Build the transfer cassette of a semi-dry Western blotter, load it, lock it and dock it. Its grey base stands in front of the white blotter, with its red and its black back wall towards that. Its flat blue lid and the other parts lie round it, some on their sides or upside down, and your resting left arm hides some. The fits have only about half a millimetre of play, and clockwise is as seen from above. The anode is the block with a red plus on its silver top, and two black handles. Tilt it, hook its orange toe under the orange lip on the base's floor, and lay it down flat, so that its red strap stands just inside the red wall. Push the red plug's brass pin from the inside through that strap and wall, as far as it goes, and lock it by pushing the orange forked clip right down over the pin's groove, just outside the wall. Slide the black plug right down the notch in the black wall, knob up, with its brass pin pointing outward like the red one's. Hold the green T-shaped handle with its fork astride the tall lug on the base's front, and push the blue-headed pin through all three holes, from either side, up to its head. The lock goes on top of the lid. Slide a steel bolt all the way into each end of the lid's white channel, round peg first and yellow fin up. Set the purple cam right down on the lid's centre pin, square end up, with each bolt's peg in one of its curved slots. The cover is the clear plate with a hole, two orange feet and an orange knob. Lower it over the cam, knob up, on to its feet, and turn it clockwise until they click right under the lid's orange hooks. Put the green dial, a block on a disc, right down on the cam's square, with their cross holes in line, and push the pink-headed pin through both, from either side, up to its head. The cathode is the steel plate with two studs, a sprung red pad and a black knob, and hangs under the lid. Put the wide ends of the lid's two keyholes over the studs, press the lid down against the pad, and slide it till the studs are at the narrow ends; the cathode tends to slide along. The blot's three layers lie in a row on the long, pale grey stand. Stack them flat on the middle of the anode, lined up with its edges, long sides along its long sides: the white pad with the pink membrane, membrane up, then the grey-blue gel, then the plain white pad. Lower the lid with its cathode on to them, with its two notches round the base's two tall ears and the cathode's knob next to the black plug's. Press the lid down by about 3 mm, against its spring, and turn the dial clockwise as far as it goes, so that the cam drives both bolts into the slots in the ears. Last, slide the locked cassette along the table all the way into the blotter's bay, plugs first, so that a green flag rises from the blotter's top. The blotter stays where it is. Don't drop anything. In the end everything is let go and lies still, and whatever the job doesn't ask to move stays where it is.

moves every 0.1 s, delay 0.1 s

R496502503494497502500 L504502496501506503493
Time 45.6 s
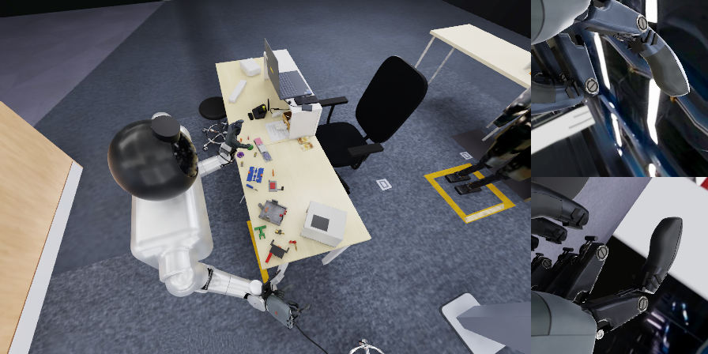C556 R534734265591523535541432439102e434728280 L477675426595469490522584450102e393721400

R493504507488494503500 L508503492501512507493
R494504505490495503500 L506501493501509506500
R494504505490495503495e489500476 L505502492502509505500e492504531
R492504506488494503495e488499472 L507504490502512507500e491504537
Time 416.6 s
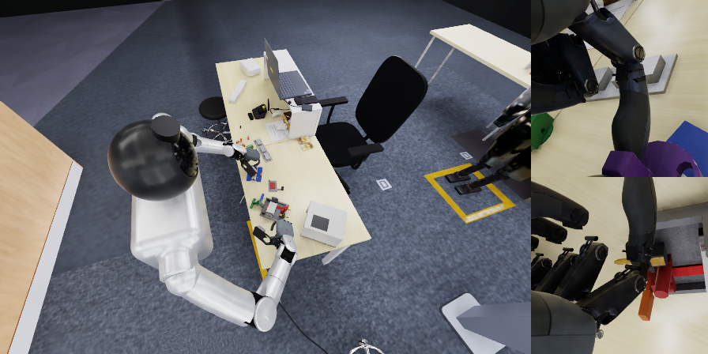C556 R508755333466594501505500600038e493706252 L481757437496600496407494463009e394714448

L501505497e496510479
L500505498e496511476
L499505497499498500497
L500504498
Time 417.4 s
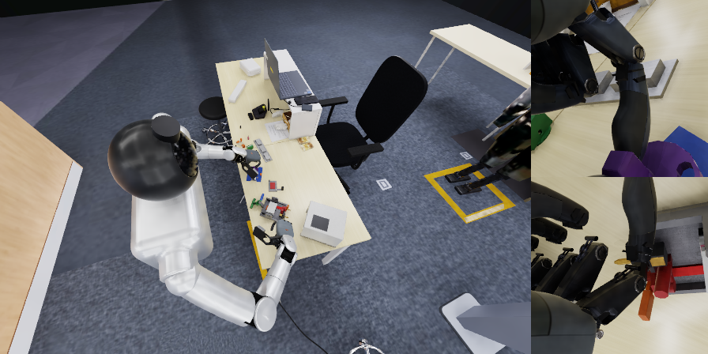C556 R508755333466594501505500600038e493706252 L483760437500600499408499460009e393718438

L500504498500499500497
L501504499501499499497
L501504499e499504485
L500504498500499499497e499505483
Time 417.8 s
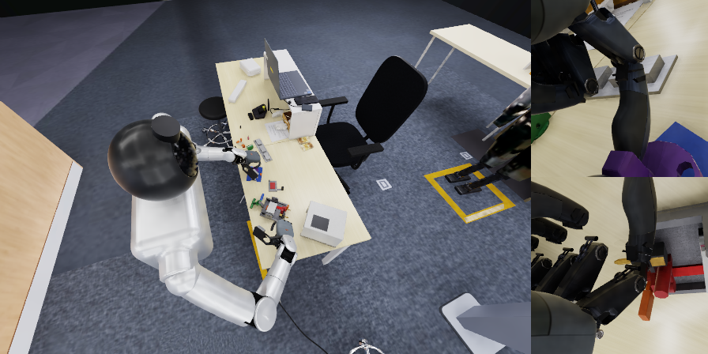C556 R508755333466594501505500600038e493706252 L483761437501600500409501459009e393719435

L499503497
L499502499
hold
hold
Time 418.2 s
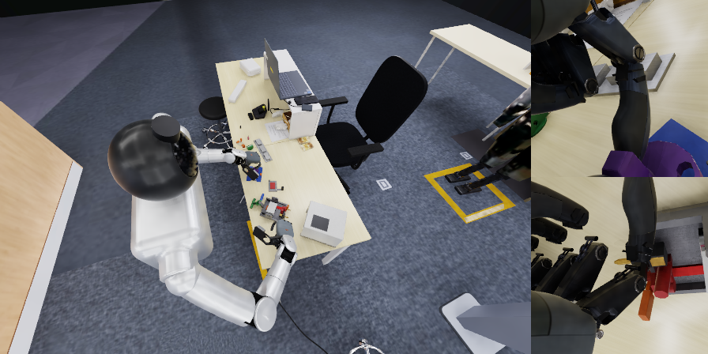C556 R508755333466594501505500600038e493706252 L483762436502600500409501458009e393720432

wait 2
L500502500
L500503499501501500497
L500503499
L500503499500502500497
L500503500e501502493
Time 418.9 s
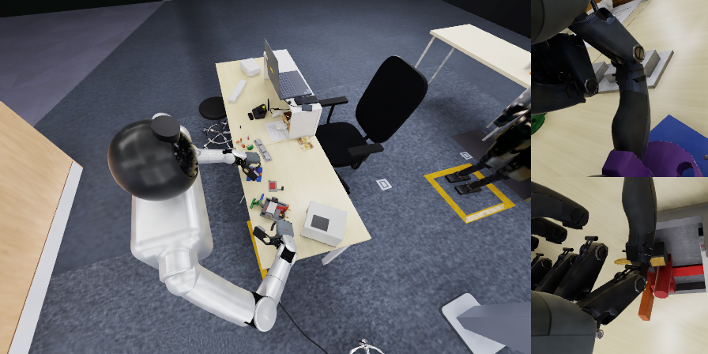C556 R508755333466594501505500600038e493706252 L483763436502600500409501458009e393720431

L500503500e501502492
L500503498499501501497
hold
hold
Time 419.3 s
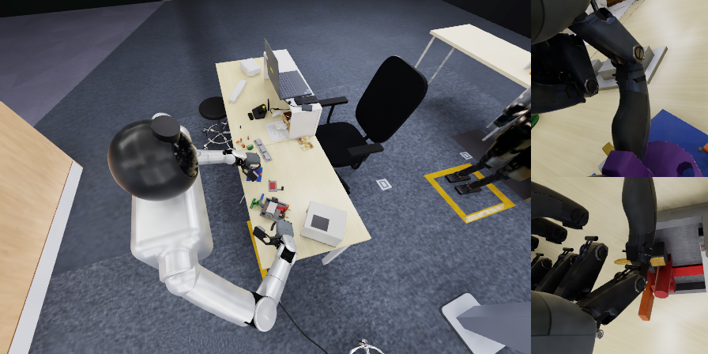C556 R508755333466594501505500600038e493706252 L483764436501600500408501460009e393721430

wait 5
L500499501
hold
hold
hold
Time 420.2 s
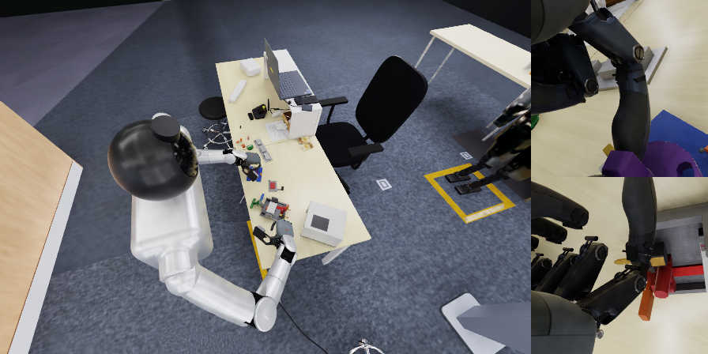C556 R508755333466594501505500600038e493706252 L483764436501600500408501460009e393721430

hold
L500501500
L500502500
L500504500
L500504500
L500504500
L500503500
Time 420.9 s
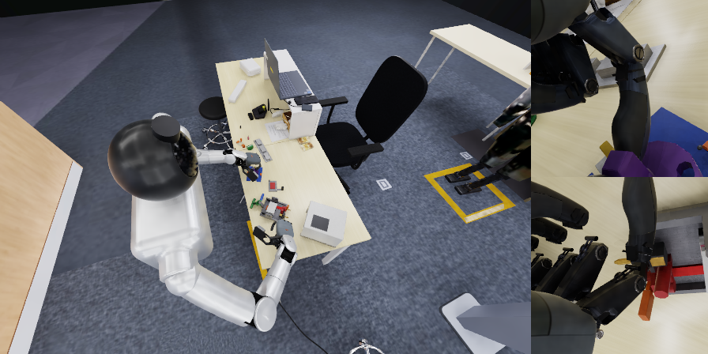C556 R508755333466594501505500600038e493706252 L483765436501600500408501460009e393721430

L500503499
L500504499e500501494
L500504499e500501493
L499504499
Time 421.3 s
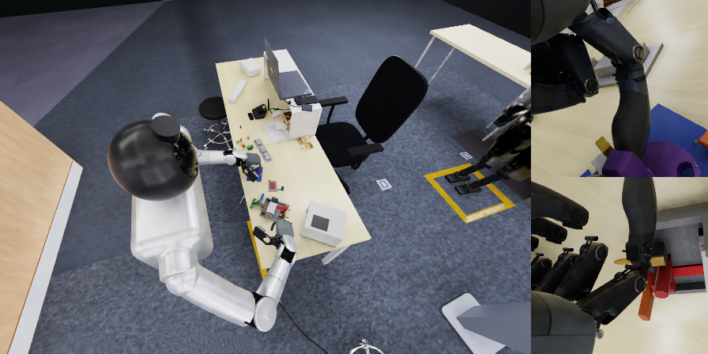C556 R508755333466594501505500600038e493706252 L483766436501600500408501461009e393721430

L499505500
L499504500
L499502500
L500500500
